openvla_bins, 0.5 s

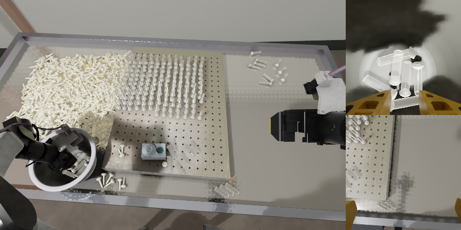R 289 21 423, -2 -2 100, 100 -2 2, 94. L -373 156 672, 21 35 91, 79 49 -37, 26. Camera 701, 0 -47 -88

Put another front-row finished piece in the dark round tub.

128 128 128 128 128 128 255 175 92 106 149 142 121 72
